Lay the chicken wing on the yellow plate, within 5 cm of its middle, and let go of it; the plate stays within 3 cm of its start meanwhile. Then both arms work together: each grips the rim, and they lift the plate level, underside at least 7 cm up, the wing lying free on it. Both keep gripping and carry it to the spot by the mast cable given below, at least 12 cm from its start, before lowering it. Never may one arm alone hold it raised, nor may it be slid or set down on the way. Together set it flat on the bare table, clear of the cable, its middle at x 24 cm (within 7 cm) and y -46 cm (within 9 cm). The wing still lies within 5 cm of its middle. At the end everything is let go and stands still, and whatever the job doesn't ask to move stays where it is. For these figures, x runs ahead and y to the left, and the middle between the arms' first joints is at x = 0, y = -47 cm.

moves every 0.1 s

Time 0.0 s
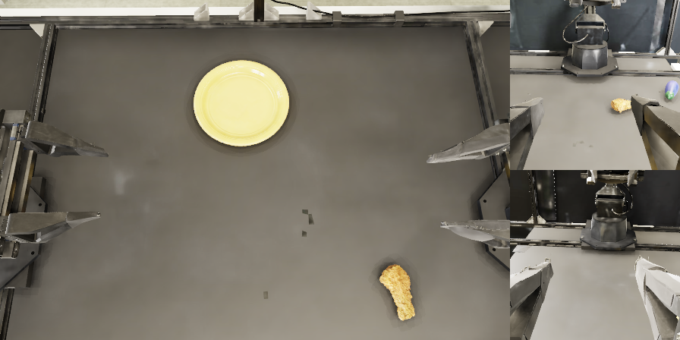C571 R546596281400496494494498600063 L461600282600499501501498400063

R500503499503500498500 L500502503503499501500
R500507498506499496500 L499504505506498503500
R500513496511498491500 L498510512513496507500
R500519494516497487500 L497514516517495509500
R500525491523494482500 L497519524524493514494
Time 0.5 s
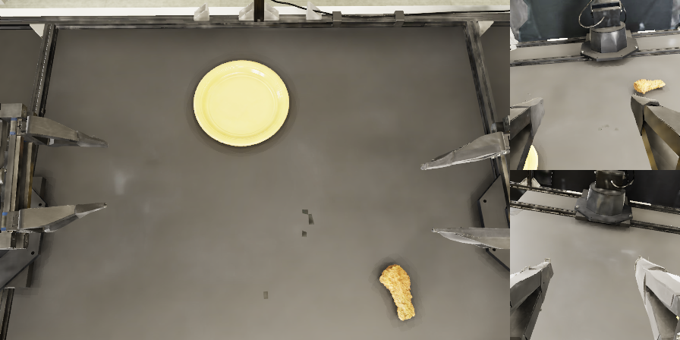C571 R546604280401511493491482598063 L460604287599507507506515401062

R500527488527491479500 L496523529529493518494
R500530487529487476500 L495525533530494522492
R500532487529484474500 L495524534531496524495
R500532487525481473500 L495526536529499527493
R500531486521480473500 L496527536528501529495
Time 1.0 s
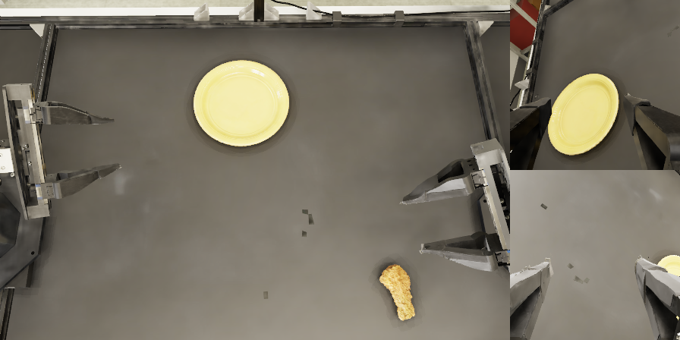C571 R547620275416553486456448573063 L458617301590536524497561421051

R500530487519478473500 L495527537523504530493
R500530489518477473500 L495527538519506530495
R500529489515475474500 L495528538513509529493
R500528489512474474500 L496528538512511529495
R500527489508472475500 L495529538509515528493
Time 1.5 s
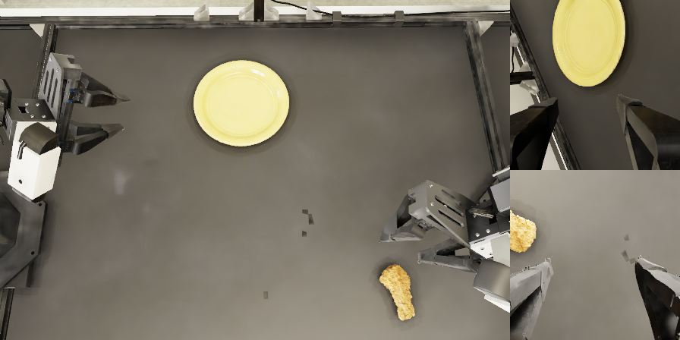C571 R548635271449584480417457536063 L454630317571564530458572445042

R500527489506472475500 L495530539507519528495
R500526489501472477500 L495529540504521523492
R499524489498472478500 L495529539502522520494
R499520491496476482500 L496524534501520514494
R499516492495480485500 L498519528500519509500
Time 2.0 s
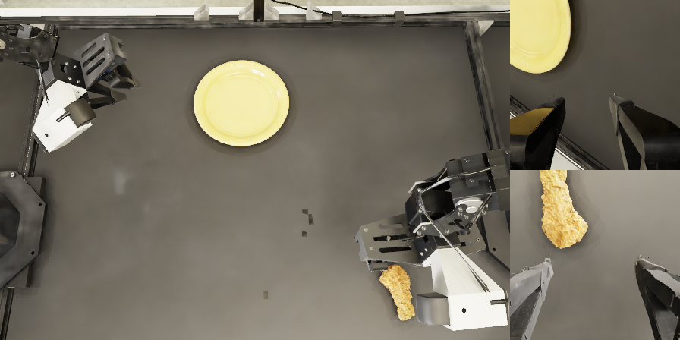C571 R550650266497596471401493488063 L451646335549586516418551475032

R498509493495486490500 L500512520499513505500
R498504495495491494500 L501507513499509502500
R497499497497496498500 L503501506499505500500
R496496498 L503497502
R496494499 L503495501
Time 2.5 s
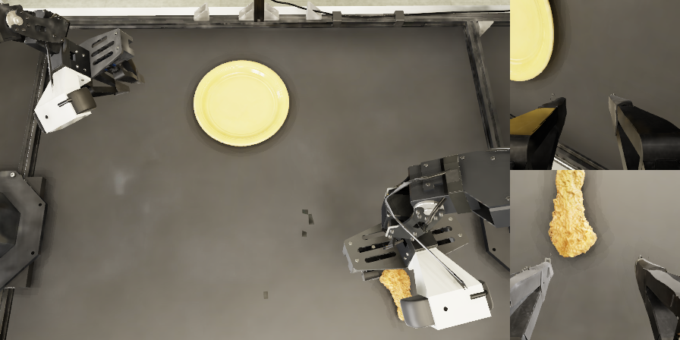C571 R550654265508595469403501477063 L450650339546588510413547484031

R497493499 L503495500
R497493499 L503495500
R497494499 L502495500
R497494499 L502496500
R498495499 L502497500
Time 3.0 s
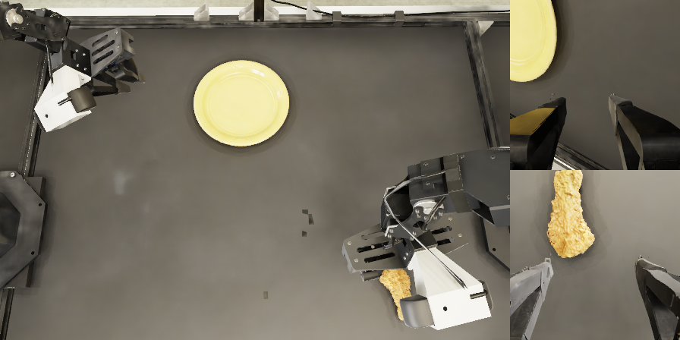C571 R549653265508594468403500477063 L450650339547588509414548484031

R499497500 L501497500
L501498500
hold
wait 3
R506500499
R512500499500499499500
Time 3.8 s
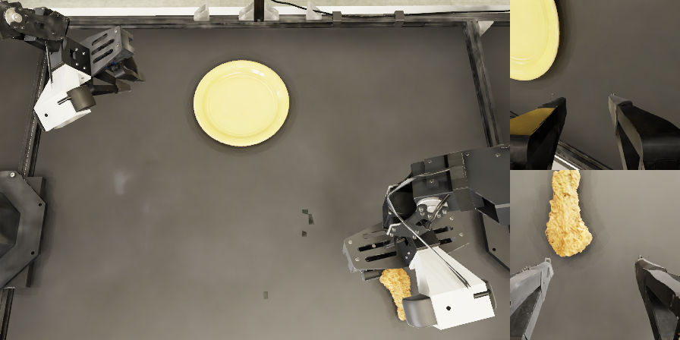C571 R549651265507594468403499477063 L451649340547588510414548484031

R519504498
R525509496500497499500
R521517493
R514523490
R510529488
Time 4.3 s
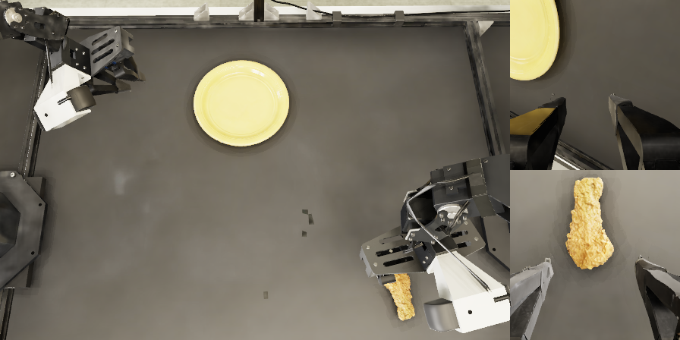C571 R555656263506594467403498476063 L451649340547588510414548484031

R509533487
R510534487
R510533488
R509526491
R509520493
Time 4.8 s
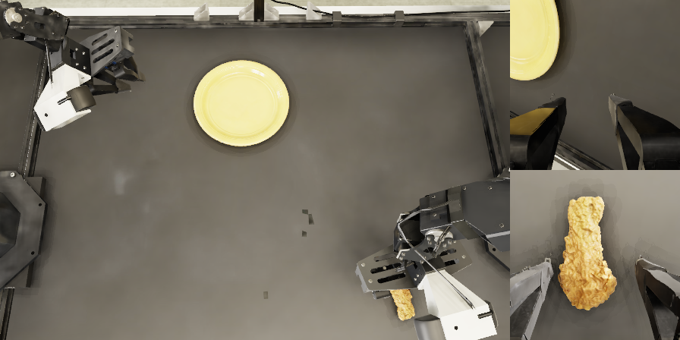C571 R556666259506594467403497476063 L451649340547588510414548484031

R508513496
R508508498
R508506499
R508506499
R508506498500499497500
R508506498500499497489
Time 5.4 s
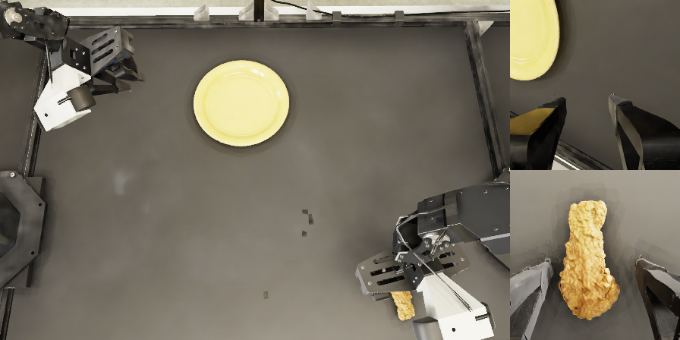C571 R556668259506594467403498476063 L451649340547588510414548484031

R506504499500499498489
R503502499500499499493
R502501500
hold
hold
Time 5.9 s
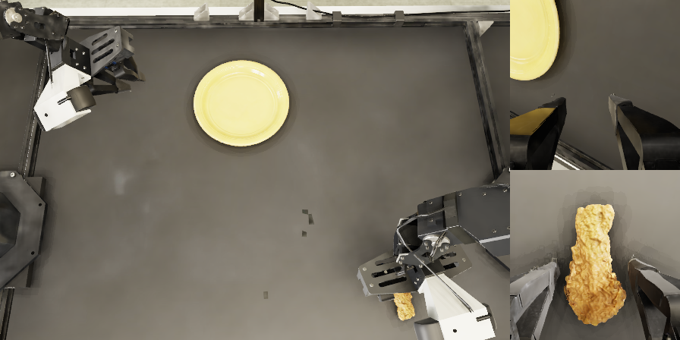C571 R558669258508594467403499475052 L451649340547588510414548484031

R500500500500500500461
R500500500500500500461
R500500500500500500473
R500500500500500500477
R500500500500500500477
R500500500500500500477
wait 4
R500494500
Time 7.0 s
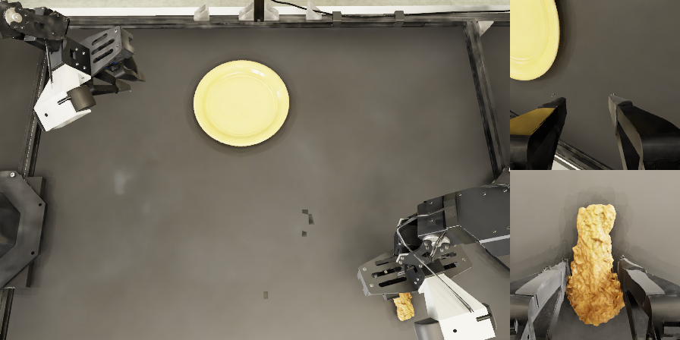C571 R558669258508594467403500475037 L451649340547588510414548484031

R499488501500501500490
R496476505500504500490
R490465508500507501490
R479461519500510502490
R470463531501513503490
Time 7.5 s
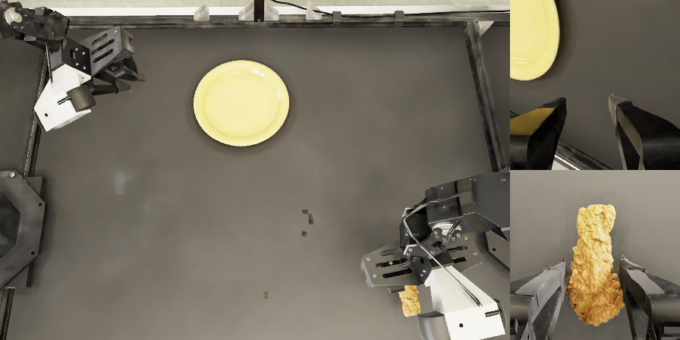C571 R556659261508594467402502481037 L451649340547588510414548484031

R460474545501516503490
R454483552500516503490
R450490558500517502490
R449494561501517501490
R449495562501516501490
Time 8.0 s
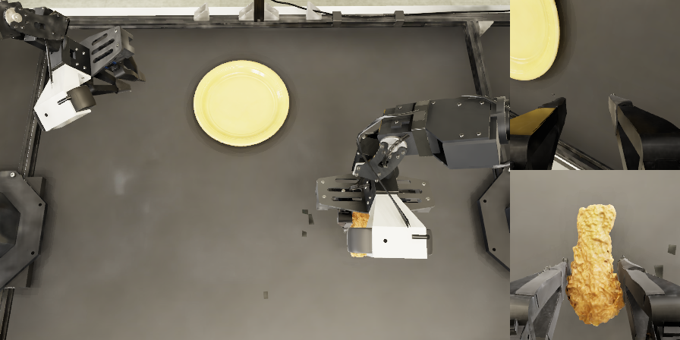C571 R538655283500594466400501504037 L451649340547588510414548484031

R450495562501516502490
R450495562501517502490
R450495563501517502490
R449494563501517502490
R450494564501517502490
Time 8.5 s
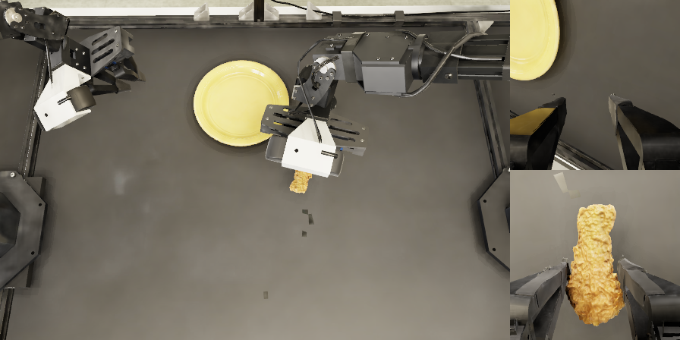C571 R518655308492594467404502528037 L451649340547588510414548484031

R450493563501517502490
R452493562501516502490
R455497558502515503490
R459502554502515503490
R466505546502514503490
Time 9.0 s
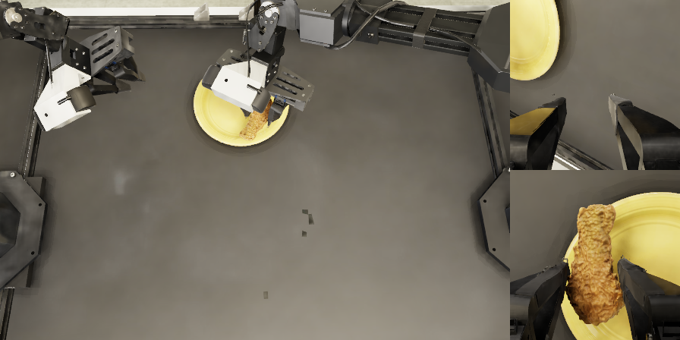C571 R499659330486594469413503549037 L451649340547588510414548484031

R472507538502512503490
R480502529502509503490
R485498521502507503490
R490492514502504503490
R493489511502502503490
